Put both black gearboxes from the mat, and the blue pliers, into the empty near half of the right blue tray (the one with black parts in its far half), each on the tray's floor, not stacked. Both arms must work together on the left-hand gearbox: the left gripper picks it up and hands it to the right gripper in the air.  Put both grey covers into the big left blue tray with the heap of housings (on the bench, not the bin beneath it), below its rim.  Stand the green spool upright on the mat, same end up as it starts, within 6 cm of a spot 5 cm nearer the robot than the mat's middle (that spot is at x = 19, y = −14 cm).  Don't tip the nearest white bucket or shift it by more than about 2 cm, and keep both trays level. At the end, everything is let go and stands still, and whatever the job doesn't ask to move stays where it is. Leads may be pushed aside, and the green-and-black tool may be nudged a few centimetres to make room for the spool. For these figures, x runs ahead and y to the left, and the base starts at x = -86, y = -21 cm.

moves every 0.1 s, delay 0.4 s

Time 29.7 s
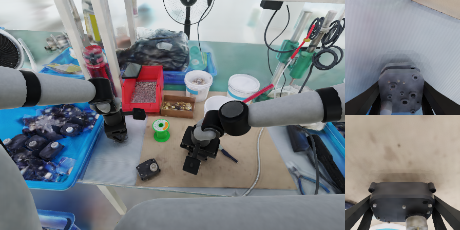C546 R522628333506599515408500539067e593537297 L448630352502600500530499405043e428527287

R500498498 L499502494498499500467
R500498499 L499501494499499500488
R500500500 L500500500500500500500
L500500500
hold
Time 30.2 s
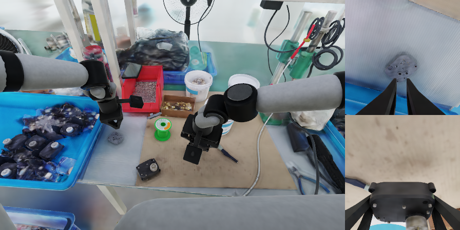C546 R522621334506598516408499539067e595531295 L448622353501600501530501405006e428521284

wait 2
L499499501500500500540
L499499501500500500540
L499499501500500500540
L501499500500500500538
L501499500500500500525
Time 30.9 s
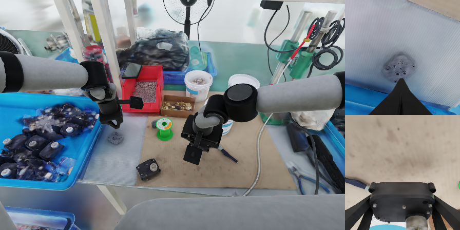C546 R522621334506599516408500538067e595531295 L448623353501600501530500405008e427521284

L500498500500500500512
L500499500
hold
hold
hold
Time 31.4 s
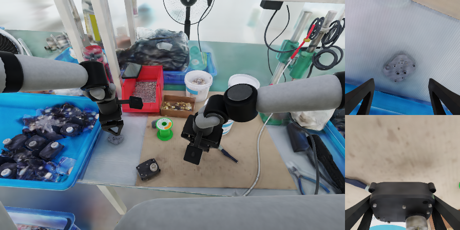C546 R522621334506599516408500539067e595531295 L447623353501600501530500405066e427521284

L500500500500505501500
L499501500500510502500
L497503498500515503500
L495504498500517504500
L494503499500519504500
L494503500500519505500
L495503499500519505500
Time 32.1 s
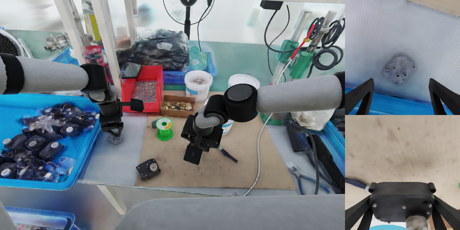C546 R522621334506599516408500539067e595531295 L448624352500600500521500402066e428521284

L497503499500519504500
L496503500500519504500
L495503500500520504500
L496506499500518504500
L496508499501515504500
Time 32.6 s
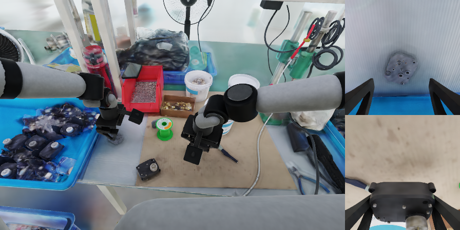C546 R522621334506599516408500539067e595531295 L446627351493600502488501401066e428521284

L498514500501509502500
L499518500500503501500
L500520500
L501519499
L500510501501500500460
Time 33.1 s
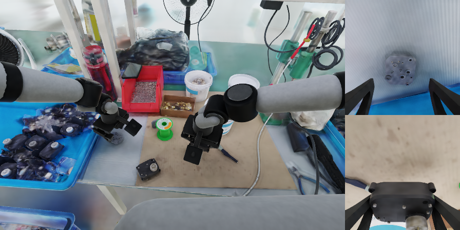C546 R522621334506599516408500539067e595531295 L444631351488599506459500409066e429522285

L499502502501500500460
L499498503501500500460
L499497503501500500460
L499497503501500500460
L499497503501500501460
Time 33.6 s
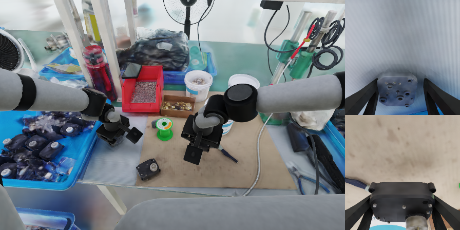C546 R522621334506599516408500539067e595531295 L444639350488599505458500409042e430526287

L499485502
L500473501
L500460500
L498455500
L499472497
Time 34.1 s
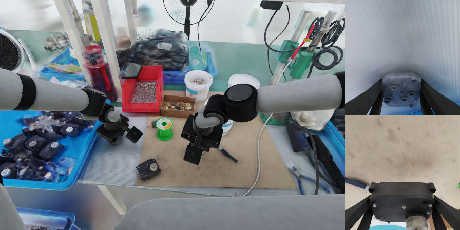C546 R522621334506599516408500539067e595531295 L444639351488599506457500410042e429525287

L499490496
L500501494
L501503493
L501502493
L501502494
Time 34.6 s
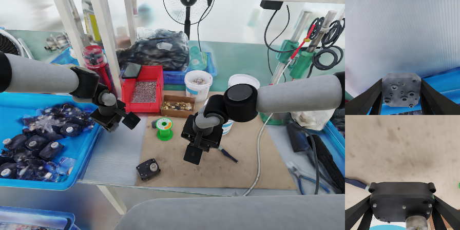C546 R522621334506599516408500539067e595531295 L443622354486599509457502410042e429517282

L501501496
L500500498
hold
hold
hold
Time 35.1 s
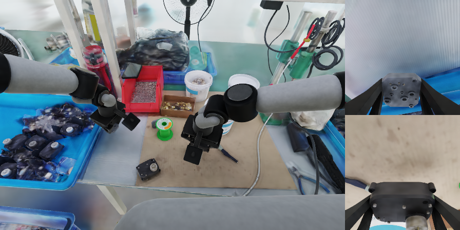C546 R522621334506599516408500539067e595531295 L444623352487599507457501410042e428517282

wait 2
R505487499500501500490 L500495500
R510476499500503500490 L500491500
R523477499501505500490 L499486500
R532486501502507500490 L498483501
R539495497500509500490 L494482502501498500490
R538497495500508500490 L493483501
R537496496501508500490 L490486500501497500490
R537497496501508500490 L490487500501496500490
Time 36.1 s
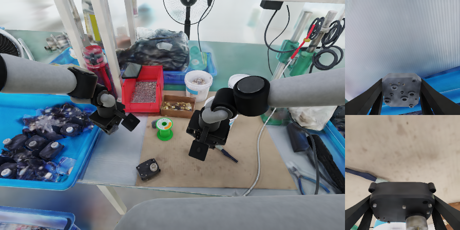C546 R528615334507599515410500543067e599527291 L444621350487599505457499410042e428516281

R536497496500508500490 L488491499500496500490
R536497495500508500490 L487492499501496500490
R536496496500508500490 L486494499501495500490
R536497495500508501490 L484495499501495500490
R536497496501508501490 L484496499501495501490
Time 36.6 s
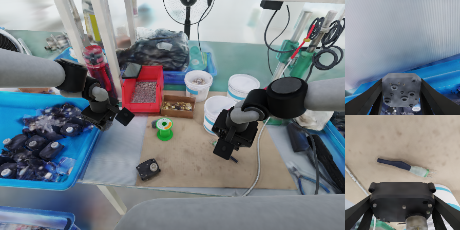C546 R549615332510599514418501557067e607521278 L439616349487599504462499407042e427513277

R539498496501509500490 L482497499501494501490
R539497496500509499490 L483497499501494501490
R538497497500509500490 L482496500501494501490
R537497497501509500490 L482497500501495501490
R538497497501509500490 L481497499501494501490
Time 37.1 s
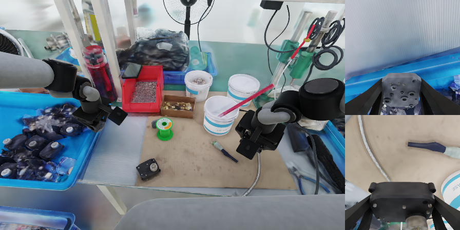C546 R565615330511599512425500566067e611517268 L435615347488599503468499405042e425512274

R538498496500508500490 L482497499501494501490
R538498496500508500490 L482497499501494501490
R537498496500509500490 L482497499501495501490
R536497497501509500490 L482498498501494501490
R537497498501508500490 L482498498500494500490
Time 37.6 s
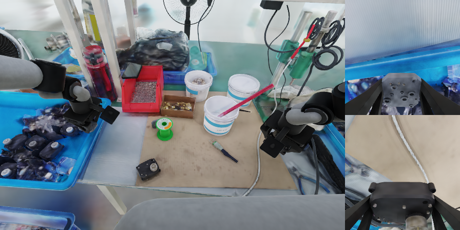C546 R583615329513599510435501576067e613514259 L428614346487599503475500403042e424512272

R537497497501508501490 L482498498500494500490
R537497497501509501490 L482499499501495501490
R537498497501509500490 L485500499501495501490
R537498497500508500490 L485502499501495501490
R536498497500508500490 L484503500501495500490
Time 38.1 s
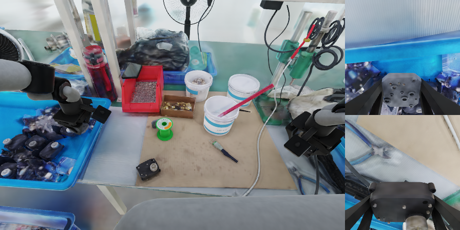C546 R603615327515599508448501585067e613513253 L420614344487599501485499401042e423512270

R537497497501509500490 L486506501502495500490
R536498497501508500490 L488507502502496501490
R537498497501508500490 L492508503
R536498497501508500490 L492508504502498501490
R536498497500508501490 L495509505
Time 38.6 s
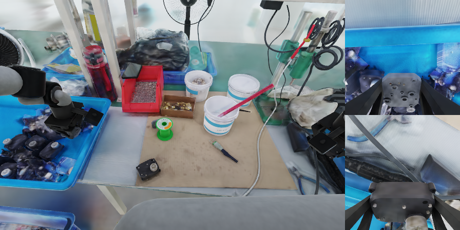C546 R622615325516599506461501592067e614513251 L414617342487599500491498400042e422513270

R536498497500508501490 L497510506
R536498498501509500490 L498510506
R533499497501508500490 L498511506
R533499499501507500490 L498510507
R534499499501508501490 L498510506
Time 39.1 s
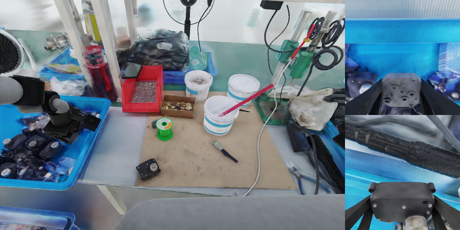C546 R639615323517599504473501596067e614514252 L412623340487599499494499400042e422516271

R534500499500508501490 L499510506
R533501498500508500490 L498511506
R529509498500507500490 L498510507
R527517498500506501490 L498509507
R516528499500504501490 L498507507
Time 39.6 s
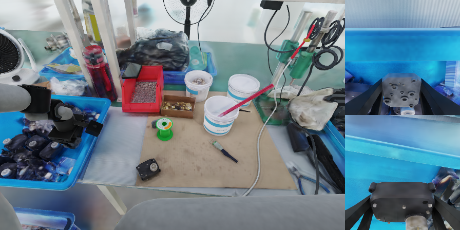C546 R660614321517598502489500599067e615517257 L412630340488599499494499400042e422520274

R505535501 L497506507
R498538502 L497504507
R498536503 L498502507
R499526502 L498501507
R500519502 L497501507
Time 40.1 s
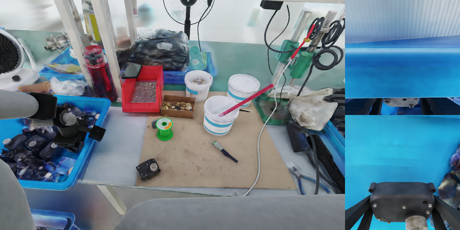C546 R672622320518598500498500600067e616525264 L412636340488599499494499400042e422523277

R502507502501500499517 L497500506502499501515
R502501502501500499517 L498498506501499501515
R501499502500501500515 L498496508502500501514
R501499501 L498496507
R501499501 L498496506
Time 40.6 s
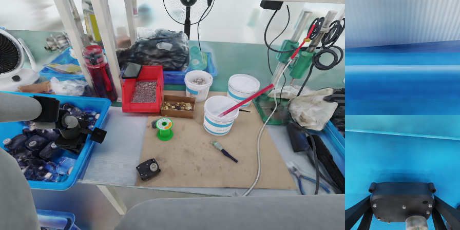C546 R671636321516599500497501600067e616534270 L412639340488599499494498400042e422525278

L498496505
L498496505
R499485502 L498483504
R500471501 L499469503
R499454502501499499500 L500451501
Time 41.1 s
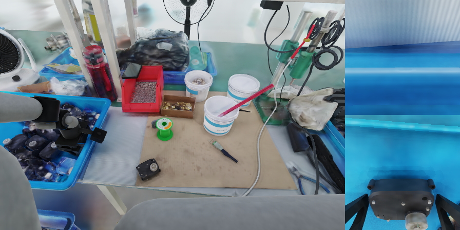C546 R671636321517599500498500600082e616533270 L412639341488599500495499400054e422524277

R503443498501499498500 L500442499
R492454497500494499460 L508452499500505501533
R481468497499490500460 L518465501500510500533
R471486493497485501460 L530484503500517500520
R467494494497483501473 L535496502500519501500
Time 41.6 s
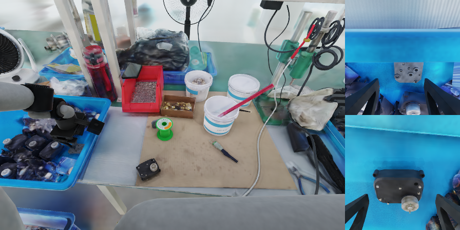C546 R669626322516599500496501600082e616528266 L412626343487599501494500400054e422519274

R466496495498483501489 L537501502500520501500
R467495495498484501500 L540501504500521500500
R469495494498484501500 L539499506501521501500
R467495494498483501500 L539499505501521501500
R466496494498483502500 L540500504500521500500
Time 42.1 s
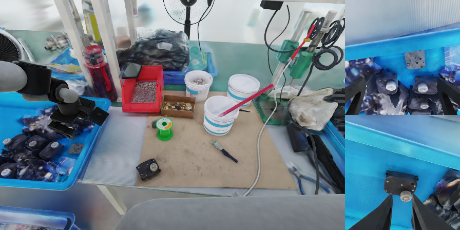C546 R657616319516599500475504597022e615517257 L422614345485599505473501404086e423511269

R467496494498483502500 L538500504501521501500
R467496495498483501500 L539500504501521501500
R466497494498484501500 L540500503500521501500
R466497494498484501500 L539500504500521501500
R467497494498483501500 L539499504500521500500
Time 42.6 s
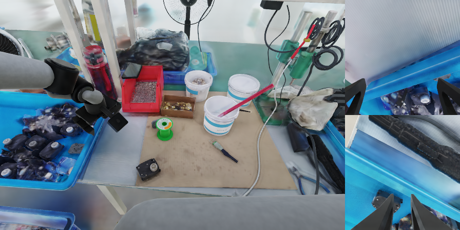C546 R641616316514599500447507585020e614513252 L440614349487598513441503419086e426511274

R466497494498483501500 L540499504501521500500
R465497494498483502500 L540498506501521501500
R466498494497483502500 L540499505501521501500
R467498494497484501500 L540498506501521501500
R465498494497483501500 L536499506501520501500
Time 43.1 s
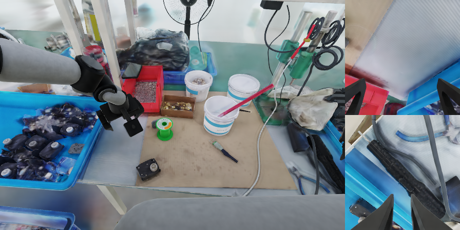C546 R624615314512599500425510565020e614512248 L458615352490598518417502445086e431511280

R464498494497482501500 L537499506501520501500
R479498496498489500500 L523499503500512500500
R484502497499492500500 L520499502500511500500
R485506496499492500500 L518500502500512501500
R480507496498491501500 L523500502500513501500
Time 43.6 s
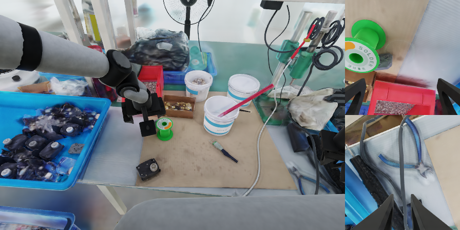C546 R607615311510599498409510541020e613511248 L476614356496597524403501477086e437512287

R487504498499494501500 L517500500500508500500
R493507497499497501500 L509504499500505500500
R496511496 L505506499499504500500
R497512497 L505506499499503501500
R498509499 L505505499499503500500
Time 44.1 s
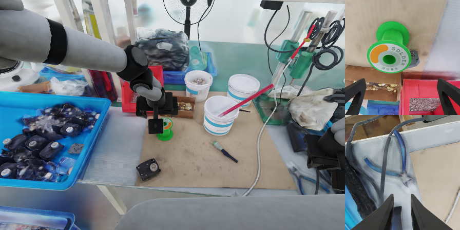C546 R599617310511599498404511527020e613512250 L487613358500597526400501497086e442513292

R500507499 L505503499
R500506498 L503503499500502500500
R500506498500499500500 L503503499
R500506498 L504503499500503501500
R500506498 L503503499
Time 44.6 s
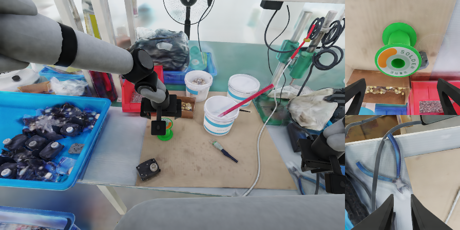C546 R597621309510599498404510525020e614513252 L490616359501597526400501503086e444514294

R500505499 L502502499
R501503499
hold
hold
hold
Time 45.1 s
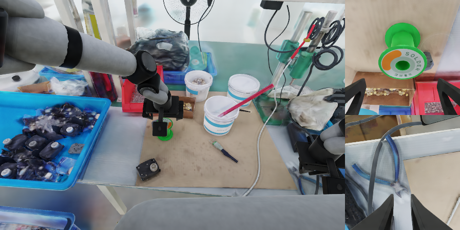C546 R597623309510599498403510524020e614515254 L492617359501596526400500506086e445515295

R504510497 L499504498
R507519496 L498508497
R507526493499499500500 L498513496
R506527494 L497515496499501500500
R503523496 L499514497
R502519497 L499511499
R500512499 L499510498
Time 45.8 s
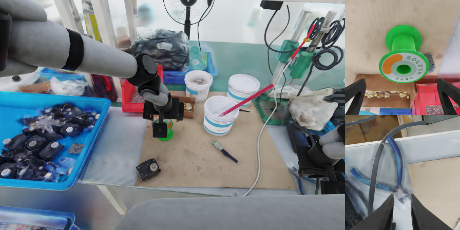C546 R599629308510599498403510524020e614516255 L491619358502596527400500506086e445516296

R500508499 L499510498
R500505499 L499508499
R501505499 L499507499
R501504499499500500480 L499504500500500500460
R501504499499500499480 L499502499500499500460
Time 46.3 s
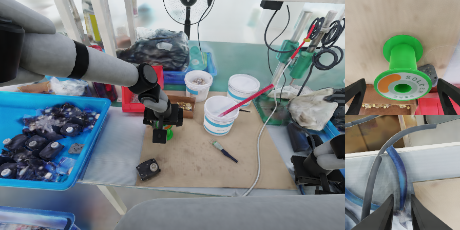C546 R600638307510599498403510523020e615521260 L491625358502597526400500507086e445520297

R505503498499500498492 L499500499500499500460
R506501497499500497493 L499500499500500500460
R505500497499500498493 L499500499500500500460
R505500497499500498493 L499500498499500500460
R499495503 L499498499
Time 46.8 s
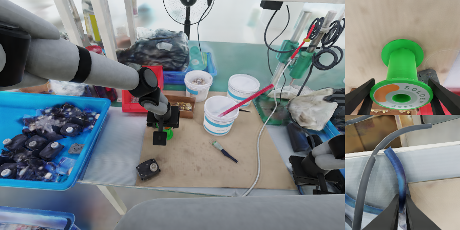C546 R599639308508600498403508523008e615521260 L491627358502597526400501507063e445521298

R494489508 L499495499
R485490516 L499492499
R478492523 L500491498
R472494525 L500489499
R475495523 L499488500
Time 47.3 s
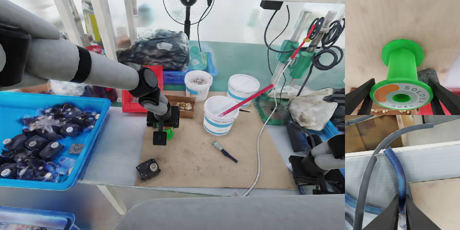C546 R599639307510599497403510523007e615522261 L491627358502597526400501507063e445521298

R482485520 L499487500
R489478516 L500488499
R495479511 L501490500
R498481504 L501492500
R500482500 L501492500
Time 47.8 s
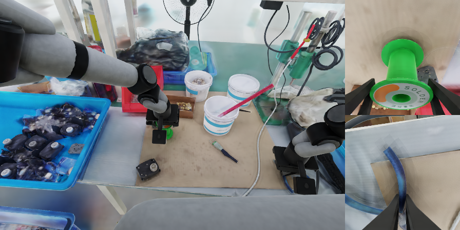C546 R588636316509599496403510522007e614524267 L491624357502597525400501507063e445519297

R501482501 L501492500
R501484501 L501493501
R500486501 L501494500
R500488501 L501494500
R501489502 L501494500
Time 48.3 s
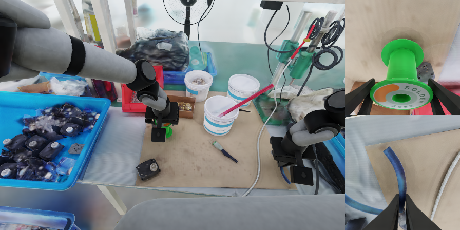C546 R587629319510599496403510523007e613521266 L491622357502597525400500507063e445518296

R500489501 L501495500
R500489502 L502495500
R500489501 L502495500
R500492501 L502495500
R500493502 L501496501
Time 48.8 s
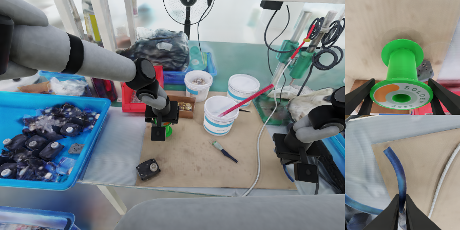C546 R587626318510599496403510523007e613519264 L490621357502597525400500507063e445517296

R499495501 L500498500
R499495501
R499495501 L500498500
R500495502 L500498500
R500496501
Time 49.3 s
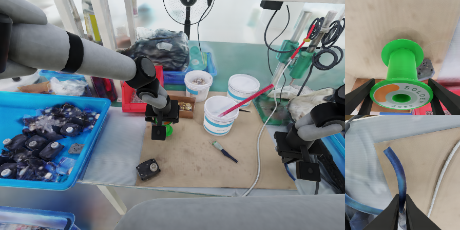C546 R587624318510599496403510523007e613518264 L491620357502597525400501507063e445517295

R500497500
hold
hold
hold
hold
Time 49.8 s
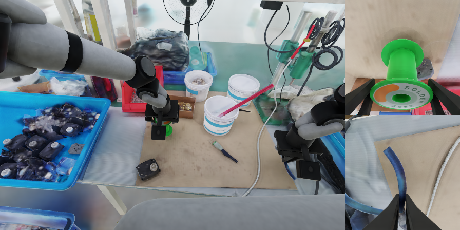C546 R587623319510599497403510522007e613518263 L491620357502597525400501507063e444516295

R503486499500501500493 L504499500500502500490
R507474498500502500493 L506499499500503500490
R520474497501505500493 L510499500501505500490
R530483494501507500493 L514499499501506500490
R536494489500509500493 L517499499500508500490
R538498490501510500493 L518498498500509500490
R537500489500509500493 L518498500501509500490
R538501487500509499493 L516499500501508500490
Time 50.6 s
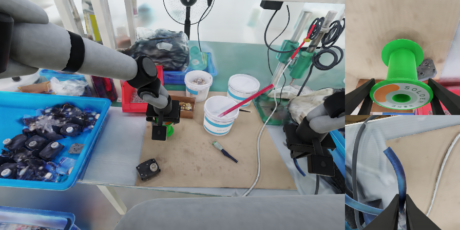C546 R591615317509599496404510526007e613514258 L492620357503597525401500510063e445516296

R538501487500509499493 L516499500501508500490
R538501487500509500493 L516499500500508500490
R538501487499509500493 L516499500500508500490
R537501488499509500493 L517499501501508500490
R536501488500509500493 L517500499501509500490
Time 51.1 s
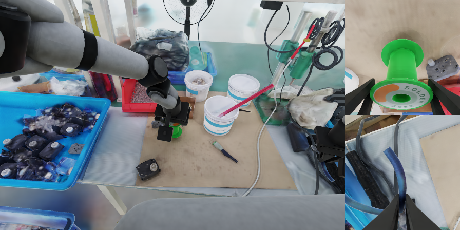C546 R608614313509600496409510540007e613512251 L501620355506597524403500524063e449517298

R537501487500509499493 L517500500500509500490
R538501486499509499493 L517500500500508500490
R537501488499508500493 L517499500501508499490
R537501487500508500493 L517500498500509499490
R536502487500509500493 L516500499500509500490
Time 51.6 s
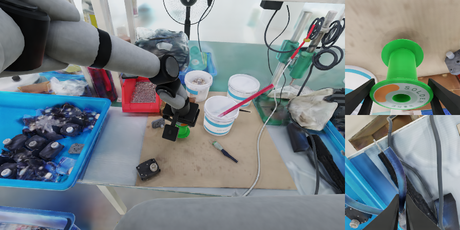C546 R626614308508600494416510554007e614511248 L508619355509597523407500537063e453517300

R536502486499509500493 L517500500500508500490
R537501487499509500493 L518501498500508500490
R536502487499508500493 L517500498500508500490
R534503488499508500493 L517500498500508500490
R532506488499508500493 L515502499500507500490
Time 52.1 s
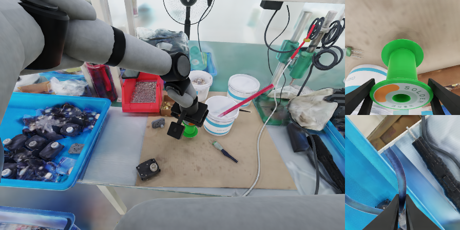C546 R644614302507600493426510566007e614513250 L516618355513597522413500550063e457518302

R533508488499508500493 L514505499500507500490
R527518489499506500493 L509511499500504500490
R520528491499505501493 L505514500
R509538494 L501515500
R503541498 L501513502
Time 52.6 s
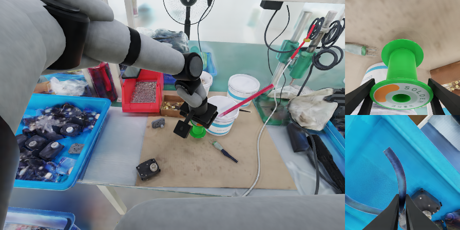C546 R663614297507599492437510577007e616517255 L523619354515597521420500560063e462520304

R500540499 L500512501
R500538499 L500510501
R501529498 L500508501
R501522498 L500507501
R502511500500500499519 L500505500501501500518
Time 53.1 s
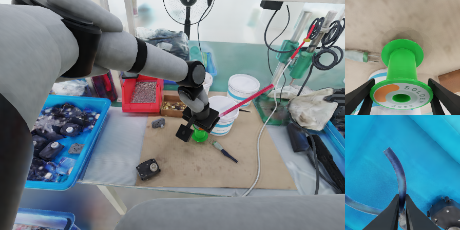C546 R670630295505599491441510580007e617528264 L525624353516597520422500562063e464524306

R502505499500500499519 L500504501501501500518
R502501499500500499517 L500502500500501500517
R502501499 L500502500
R502501499
R502501499 L500502501
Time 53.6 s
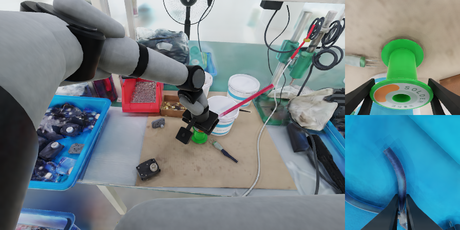C546 R670638294505599491441510580016e617535268 L525626354516597520422500562070e464525306

R501501498
R501487498 L499487500
R500472499 L499473501
R499453501 L493463503502494499500
R502441501 L488461507503488499500
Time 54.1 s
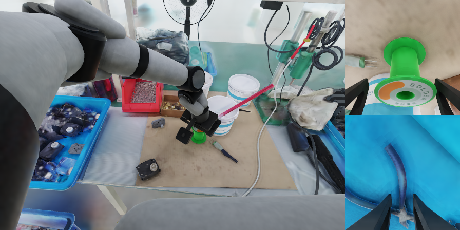C546 R670638295506599491441510580026e617533267 L525627354516597520422500563079e464524306

R493449503500501502540 L479476511504484500500
R483461506499501503540 L477488513505482499500
R472477507498500505540 L476496510505481499500
R466485511498500507521 L474500507504481500500
R466489510497501507510 L475498508504481500500
